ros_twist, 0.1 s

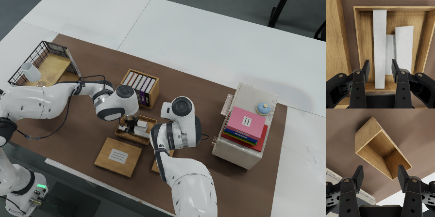R 522 -236 190, 35 3 -94, 54 81 22, 55. L 439 2 67, 0 0 -100, 100 6 0, 43. Camera 5 -341 1189, 46 19 -87, 38 -93 0

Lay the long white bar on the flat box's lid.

right_twist: {linear: {x: 0.003, y: -0.005, z: 0.001}, angular: {x: 0.00, y: 0.00, z: 0.00}}
right_gripper: {position: 0.055}
left_twist: {linear: {x: 0.002, y: -0.001, z: -0.066}, angular: {x: -0.01, y: 0.02, z: -0.02}}
left_gripper: {position: 0.043}
